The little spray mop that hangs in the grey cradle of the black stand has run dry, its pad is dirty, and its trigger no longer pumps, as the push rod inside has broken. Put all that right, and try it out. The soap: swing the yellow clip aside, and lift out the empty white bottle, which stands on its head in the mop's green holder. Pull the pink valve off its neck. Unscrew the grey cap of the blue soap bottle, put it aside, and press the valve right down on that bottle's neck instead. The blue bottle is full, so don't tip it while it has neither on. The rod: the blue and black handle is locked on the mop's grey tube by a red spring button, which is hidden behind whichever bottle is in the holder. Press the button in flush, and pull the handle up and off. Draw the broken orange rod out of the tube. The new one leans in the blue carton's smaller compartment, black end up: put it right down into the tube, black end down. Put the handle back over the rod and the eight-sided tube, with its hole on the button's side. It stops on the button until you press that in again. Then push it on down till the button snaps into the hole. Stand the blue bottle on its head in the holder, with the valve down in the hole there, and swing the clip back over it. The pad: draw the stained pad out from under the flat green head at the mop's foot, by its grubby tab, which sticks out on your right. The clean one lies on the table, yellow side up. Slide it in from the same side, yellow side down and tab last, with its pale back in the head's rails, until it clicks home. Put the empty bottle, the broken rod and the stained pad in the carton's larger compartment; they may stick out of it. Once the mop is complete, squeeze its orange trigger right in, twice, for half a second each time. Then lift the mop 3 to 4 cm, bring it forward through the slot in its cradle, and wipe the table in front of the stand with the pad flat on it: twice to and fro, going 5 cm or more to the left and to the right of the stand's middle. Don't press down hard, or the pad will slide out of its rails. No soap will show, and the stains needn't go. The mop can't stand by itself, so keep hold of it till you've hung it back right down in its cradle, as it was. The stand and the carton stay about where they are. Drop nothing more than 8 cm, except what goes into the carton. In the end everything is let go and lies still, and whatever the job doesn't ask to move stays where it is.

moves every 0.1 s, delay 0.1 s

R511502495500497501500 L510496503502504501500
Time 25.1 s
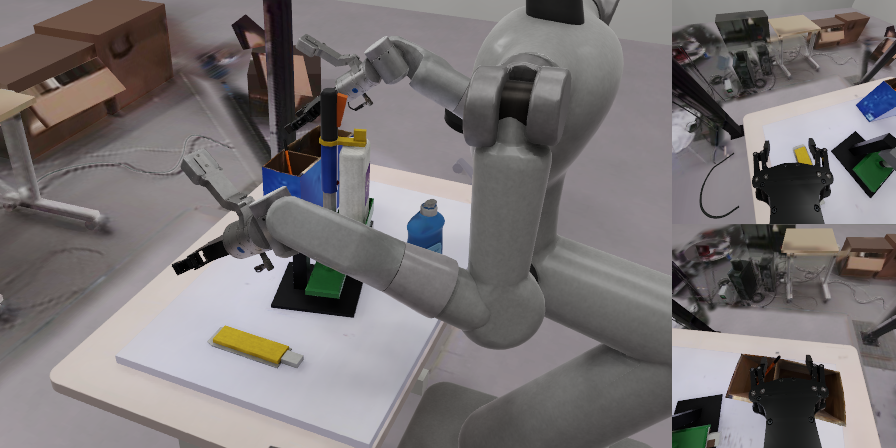C533 R478682632424561523529499596071e602668594 L442681501441559555566496575071e553672457

R521504489500494503500 L520493507505507502500
R541512482500490504500 L535487512508513503500
R554517475500487505500 L547482518511517504500
R562525469499485503500 L551478521512519505500e528493476
R563528465499484501500 L552475525513521505500e523491473
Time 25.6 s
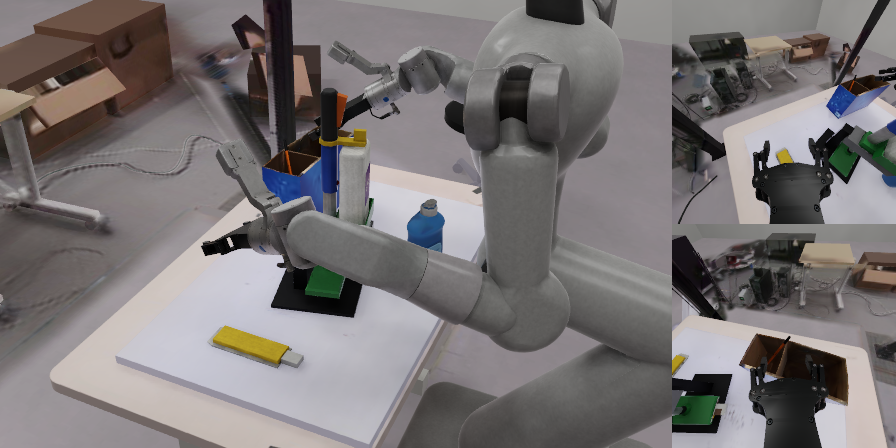C533 R493683622416553510513502599071e623665595 L458673508453547575581490557071e561671454

R562530463499483500500 L553477522512521505500
R561532461498483500500 L555477522513521505500
R561533462498482500500 L556478521513520505500e522490484
R561532463498482501500e543460500 L557478522513519505500e521488481
R563531466500482503500 L557482525512519505500
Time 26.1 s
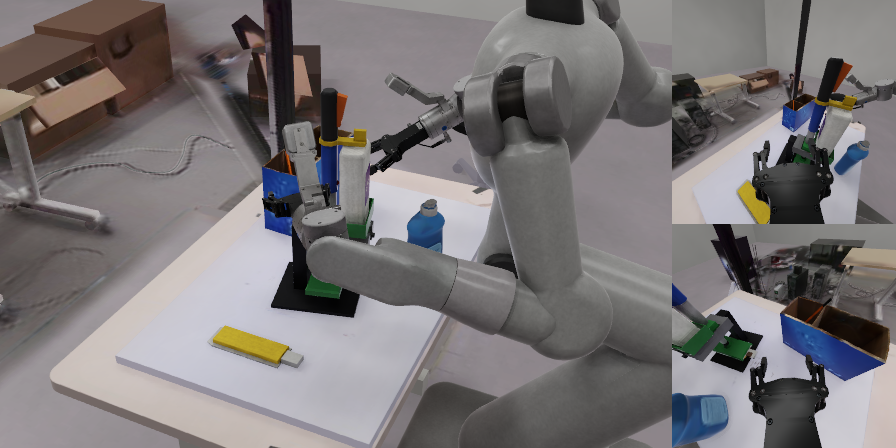C533 R520695602414547481481504598071e653650593 L486660520482521596597490520071e572667445

R565529467500481505500 L556480529513520505500
R561528463500481506500 L551479531512519505500e501495489
R556526459500483506500 L547479532511518505500e494495484
R545524451498485504500 L537486525508515503500
R537523448497487502500 L526489518506510502500
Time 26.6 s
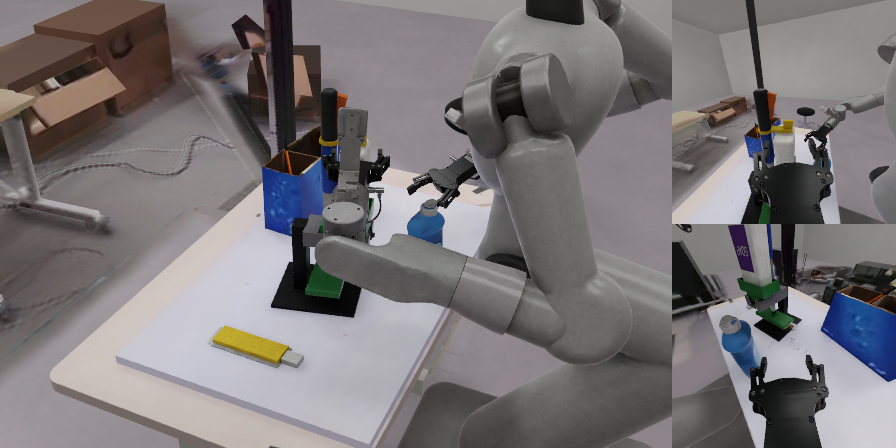C533 R548706582420537453449498586071e664637591 L512650534513500599599498487071e574664440

R524517457497491501500 L512494509503505501500e490495484
R515512468497494500500 L504498503e489491476
R507506484499497500500 L502503500
R501502495 L501502500
hold
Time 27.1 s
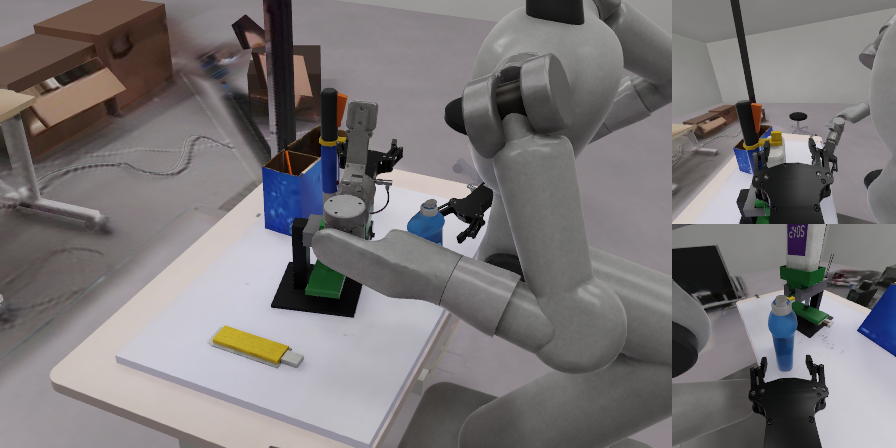C533 R557713566426534442439500579071e665638588 L516647537520496598598500480071e571663435

hold
hold
R491503492 L507503508500499500500
R483508484499499500500 L514505515500498500500
R480507483 L517501522500497500500e508493492
R481507487 L514499525500496500500e503495492
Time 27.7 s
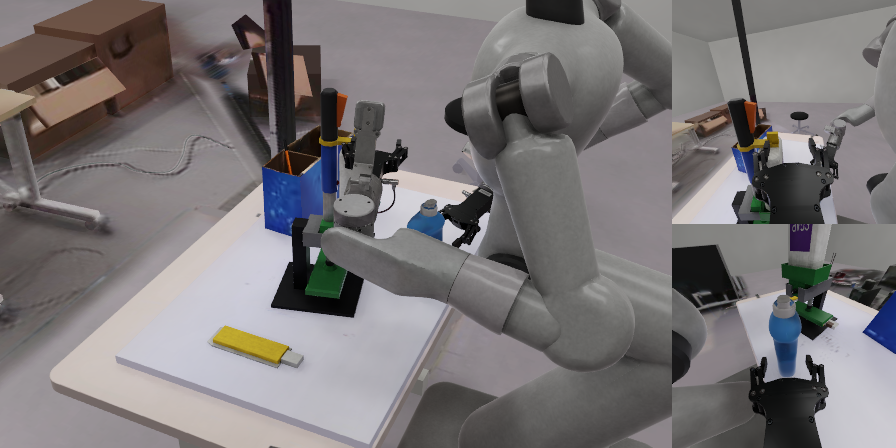C533 R553715562426534442438501579071e663641587 L519649541517497598599499483071e574662436

R482507488 L511500528500495500500
R483507488 L505498531501491500500
R489503493500500501460 L499496530501490500500
R495500498500500501460 L495496528501490500500
R499500501500500500460 L490496525501488500500
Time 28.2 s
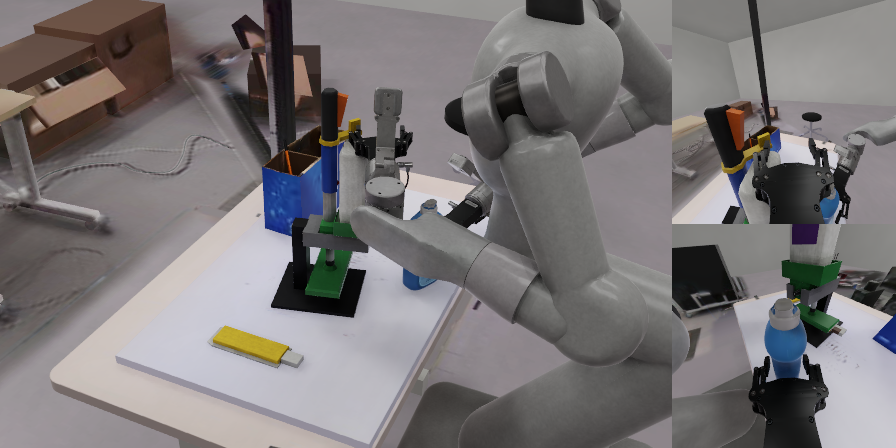C533 R546718557426534441438500578054e659647584 L521650555502498600600500498071e579662439

R500501500500500500460 L489496522502486500500
R500501500500500500460 L490496517501488500500
R500501500500500500460 L491497513501490499500
L492497509501492500500
L494498506501494500500e497501498
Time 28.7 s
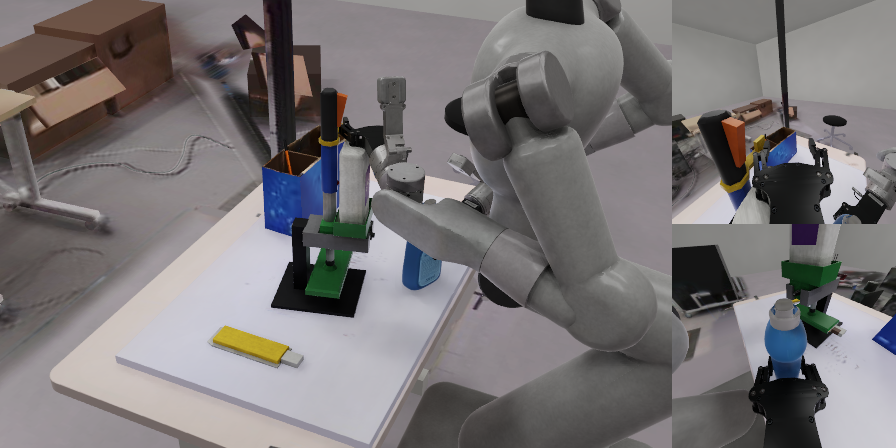C533 R546718557426533441438500578047e658648584 L515649564481497598598500519071e585664446

L496499504500497500500e492501493
L499500503500499500500
R501500500500493500490 L508498494500506500500
R501500500500486500490 L518497485500512500500
R499500502501483500490 L530503472500519501500
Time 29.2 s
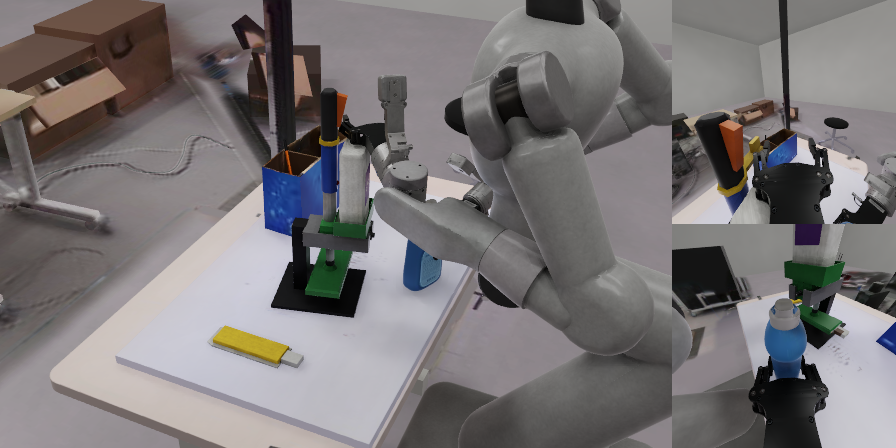C533 R546718556430533437433501574047e657649587 L516648564483496598599499517071e583663444

R498500503501483500490 L540510464502523501500
R498500503501483500490 L540529461502520502500
R498500503501483501490 L538543461502517502500
R498500503501483501490 L533555464500516501495
R498500503501483500490 L526571466495515501500
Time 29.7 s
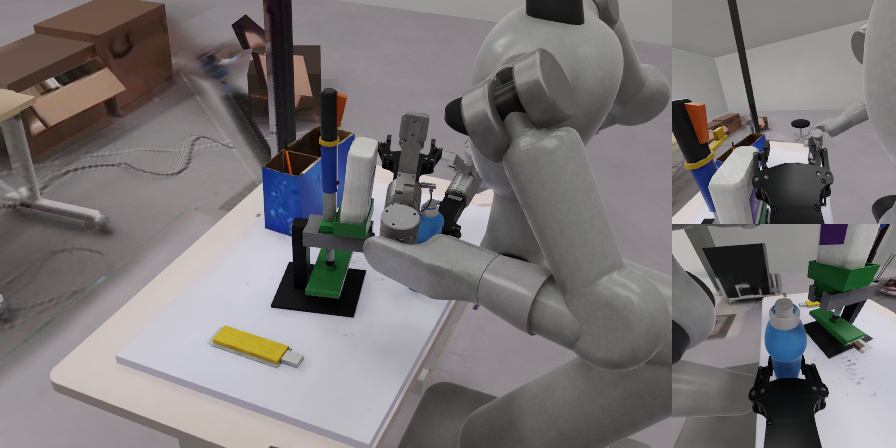C533 R546718556452533419414501551047e645653598 L536657546519489598598503481070e579656429

R497500503501483500490e468503528 L514563476495514506494
R497500502501483501490e466500529 L503567484491512509500e460505491
R498501504502483501490 L499555489490506508494e466499488
R498500504501483500490 L503543489489502506500
R498500503501483500490e463501517 L505520509489504501500
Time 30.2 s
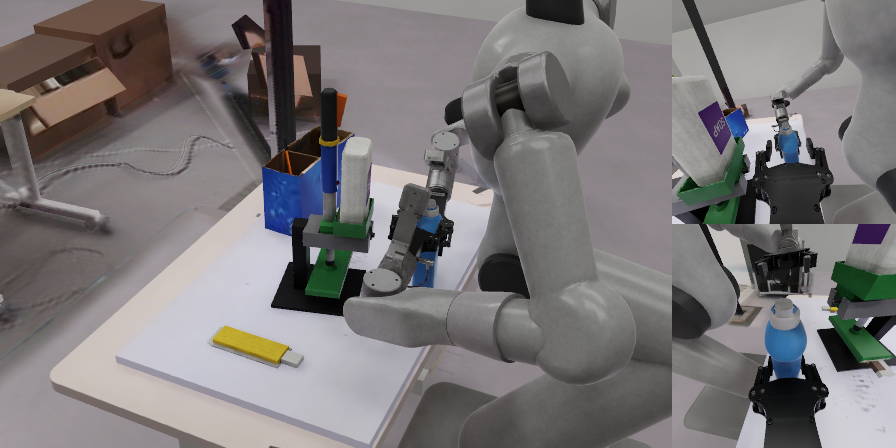C533 R546718556479533408403500523047e630655609 L541689536537506593592509463061e566656424

R497500502501483501490e459493525 L504504527489506497500
R498501504501483501490 L499492535493507498500e470514513
R497501505501483501490 L496492533495506499500e467513514
R496500505502483501490 L496495518497504500500
R496500506503482501490 L498497507
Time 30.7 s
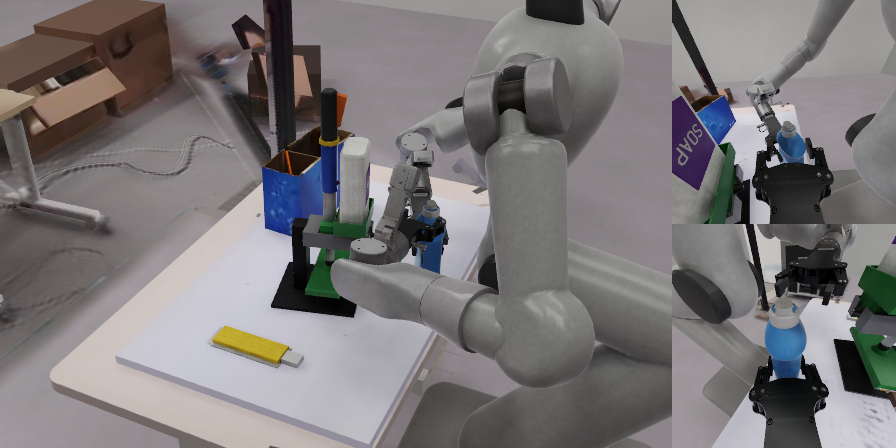C533 R547718555506531405400500493047e610652619 L542691547545519587589499454060e557660428

R496501506503489501490e462481513
R496501506502496501490 Le497498498
R498500503 Le497498497
hold
hold
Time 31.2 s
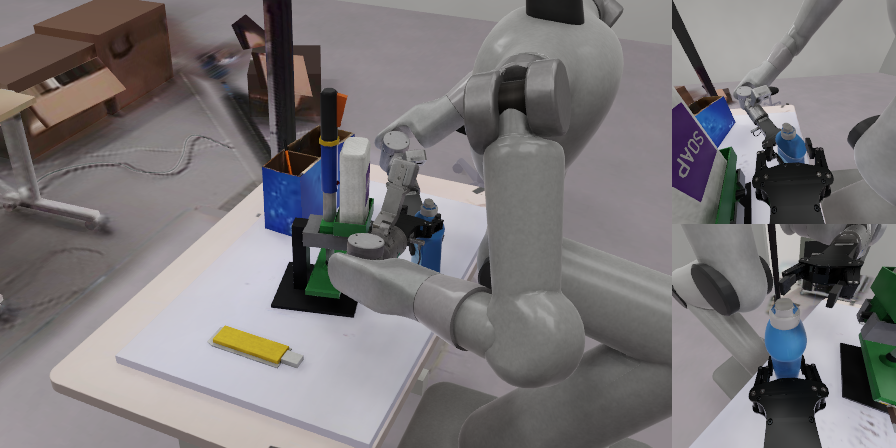C533 R546718557518533407402500481047e597647624 L542691548546519587588499453060e555660429

hold
L504502509500505501500
L508504516500509501500
L508503519501510500500
L505502513500507500500e478504511
L504501510e482500504
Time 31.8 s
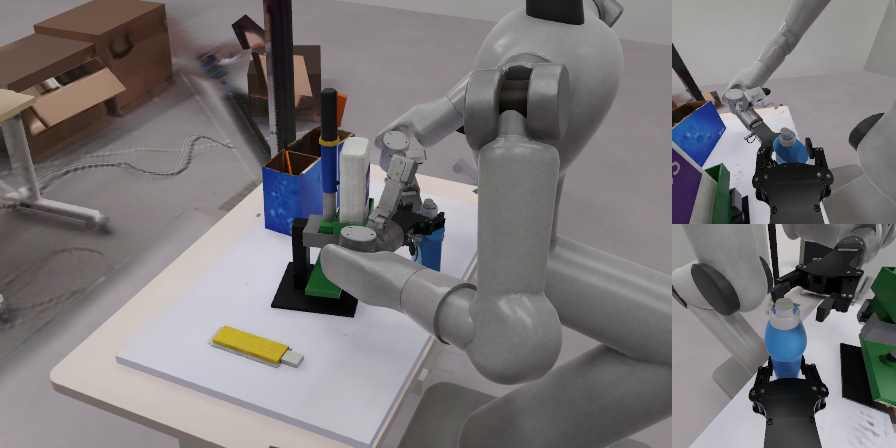C533 R546718557518533407402500481047e597647624 L545692553555519582583500444060e550663434

L504503507
L506502508
L504501507
L504501506e493499501
L503501506e492499500
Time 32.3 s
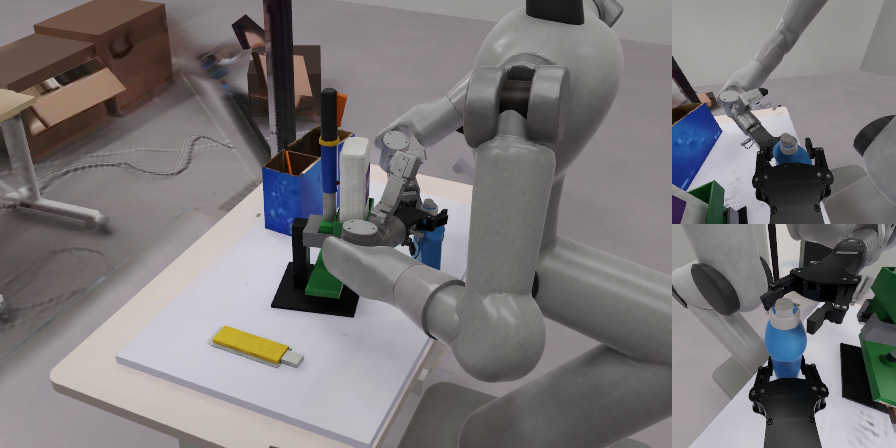C533 R546718557518533407402500481047e597647624 L547693557556519581582500443060e546664436

L504502504
L504501505
L502501504
L501500502501500500460
L500500501500500500460
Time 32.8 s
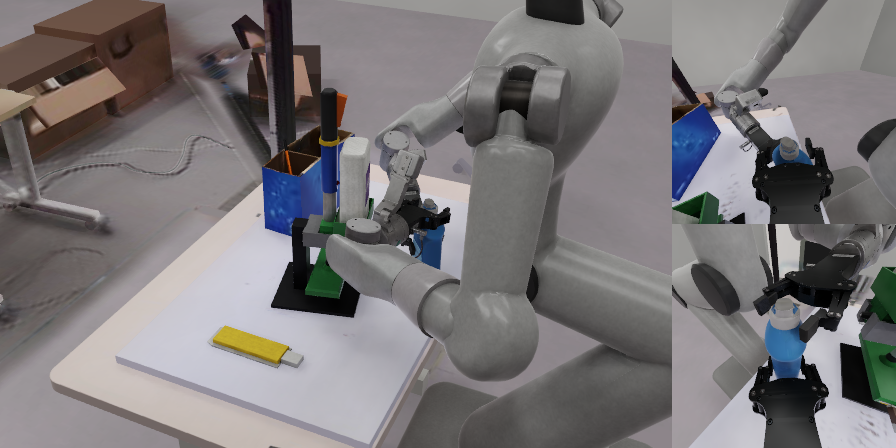C533 R546718557518533407402500481047e597647624 L548694559556519580582500443054e545664437

L500500501500500500460
L500499501500500500468
L500499501500500500468
L500499501500500500468
hold
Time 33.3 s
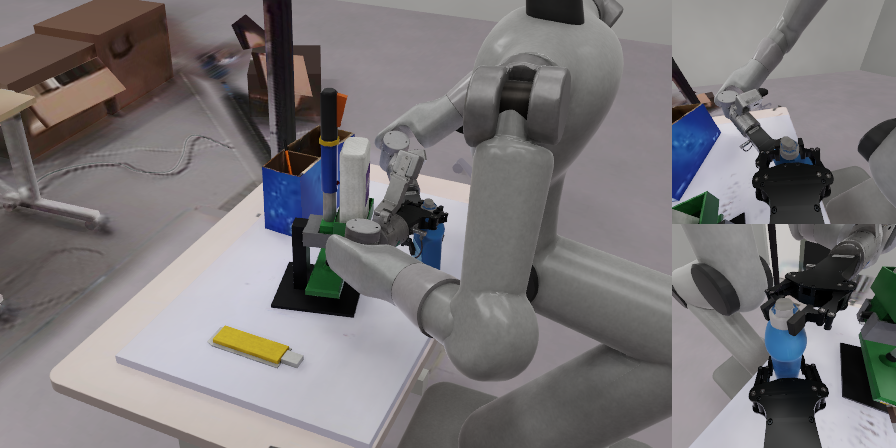C533 R546718557518533407402500481047e597646624 L548694559556519580582500443032e545664437

hold
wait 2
R500500500500508500490 L500500500500495500490
R500500500500516500490 L500500501500489500490
R502500500500519499490 L500500500500486500490
R503500499500519499490e529485511 L502500499500486499490
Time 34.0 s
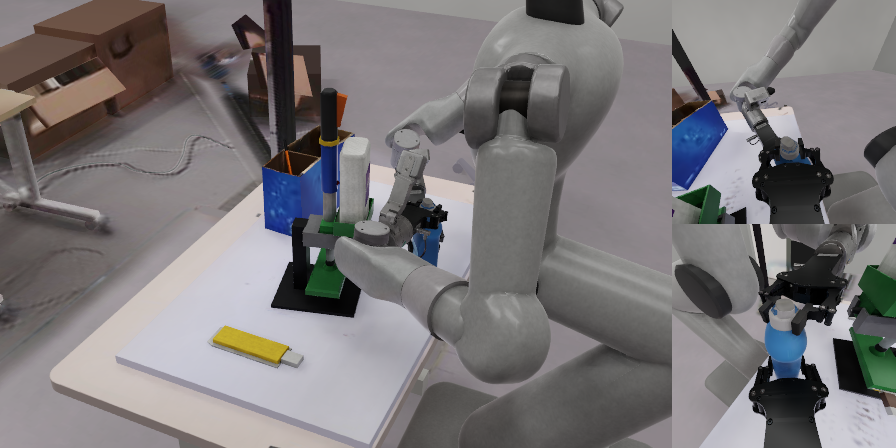C533 R545718557504534406400499495047e603644626 L547694560547520586588500452032e549663434

R504501498499519499490e528485509 L503500498500486499490
R505500498499518499490 L504500498500487499490
R506501498499518499490 L504500498500487499490
R505501498499519499490 L504500498500487499490
R505501498499519498490 L504500498500487499490
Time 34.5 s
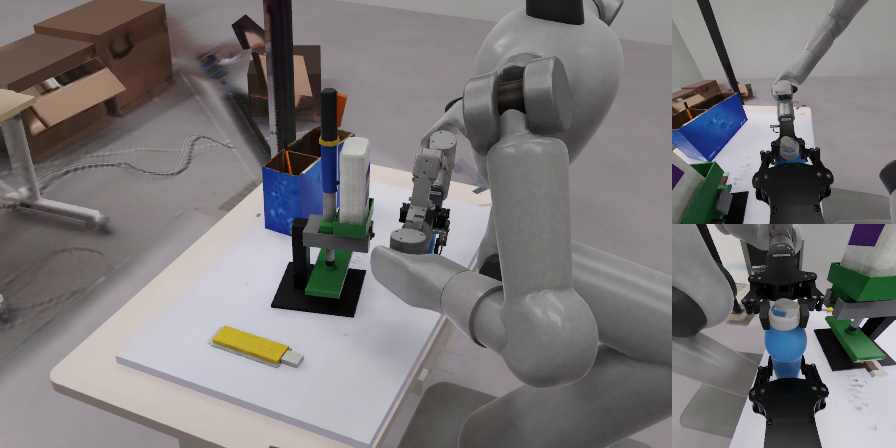C533 R544718557472534410404498529047e617638630 L546694560524520595597501476032e561659428

R506501498500518498490 L504500499500487499490
R505501499500518499490 L504498499500487499490
R505501499499519499490 L504497499501487499490
R505501498499511498490 L504494499501492499490e522493499
R505501498499503498490 L505491499e512495499
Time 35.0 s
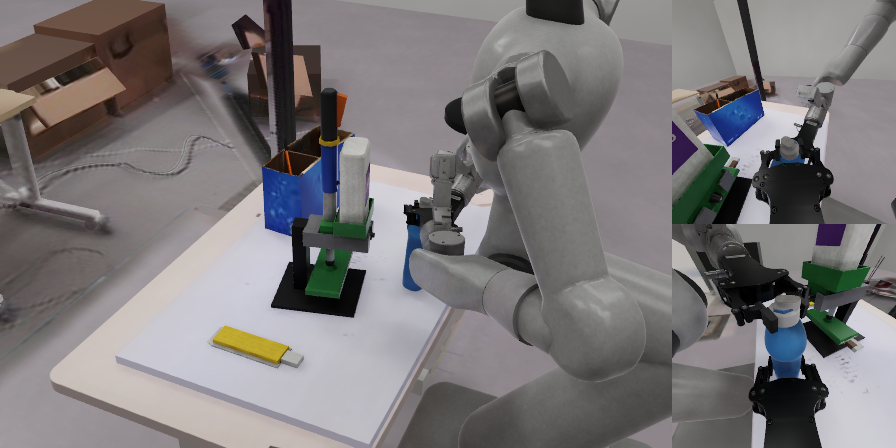C533 R545718557445534423418499558047e627634630 L546693560501519598600501499032e573656425

L503489500
L502491500
L502492499
L502493499
L502494499
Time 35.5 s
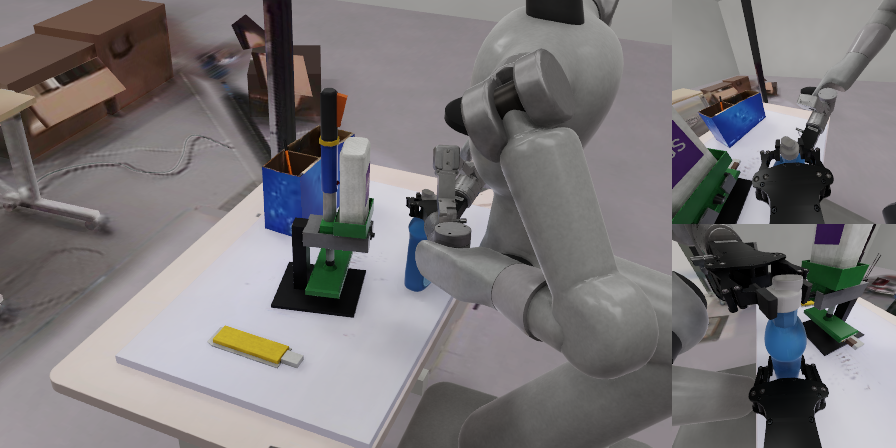C533 R545718557445534424419500559047e628633630 L546688560499519598600500501032e576654425

L501494499
L501494499
L501497499
L502499499
L502501499
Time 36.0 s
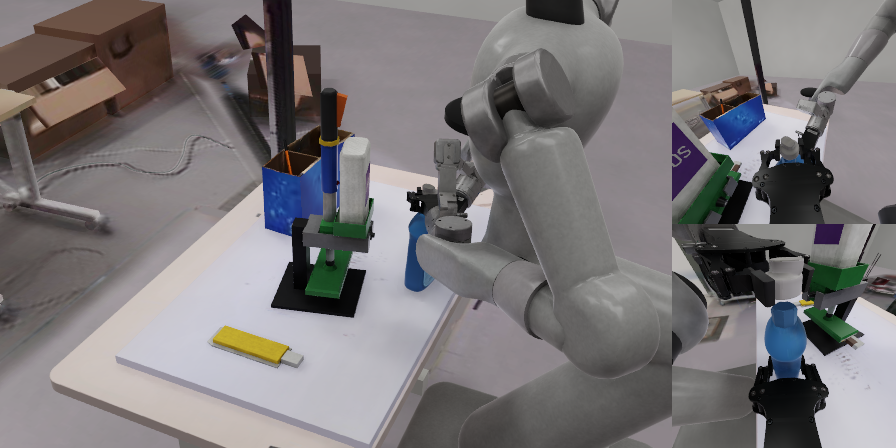C533 R546718557444534424419500559047e628633630 L547685560499519598600500501032e576653424

L501501499
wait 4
R501500500500500500525 L495500489
R501500500500500500525 L488500479
R500500500500500500522 L478501463498500500490
R498498500500500501506 L472502451
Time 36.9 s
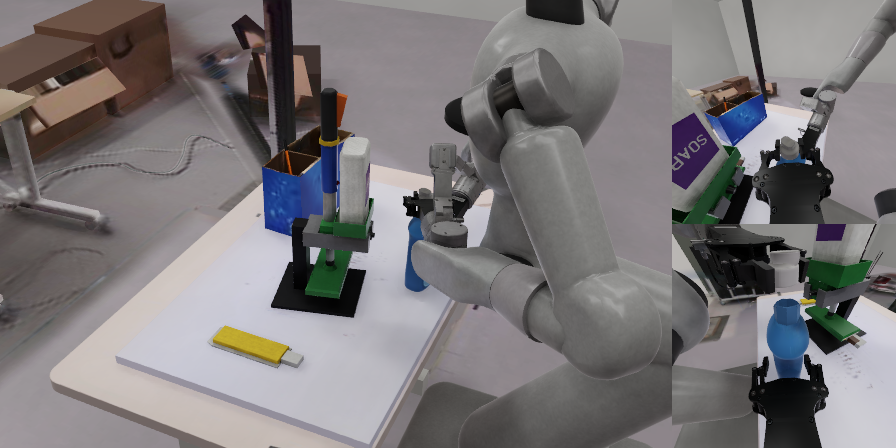C533 R546718557445534424419501559068e628633630 L543685554500519598600499500032e574650420

R498498500 L471511444497500501490
R497497500 L473521442496500501490
R503493509 L478534442495500500490
R509489518 L482541444495500500490e496486491
R509481532500498501500 L484543445495500500490e499494496
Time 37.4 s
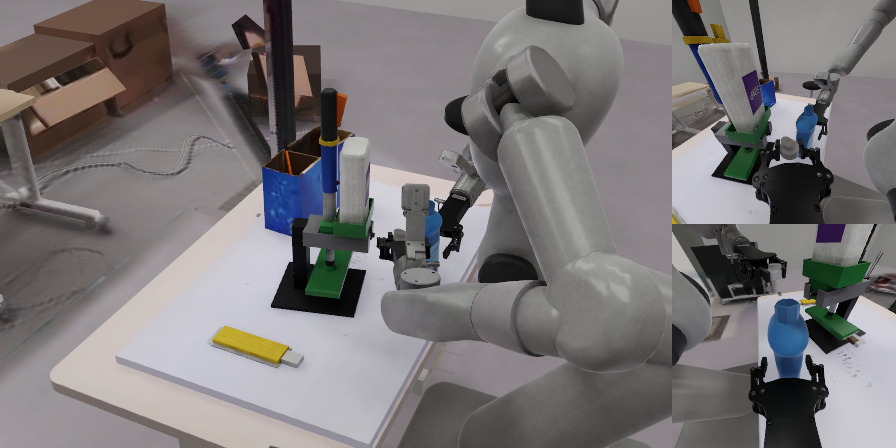C533 R548717559445534424419501558070e628632630 L530694527500523597600500500032e567637408

R505474539500496501500 L482542446496499499490
R482464543500492503500 L479538444496499499490
R465457541499488503500 L475534443496500500490
R449452532497488506500 L472531443496500501490
R444450522495488509500 L469530444495500501490
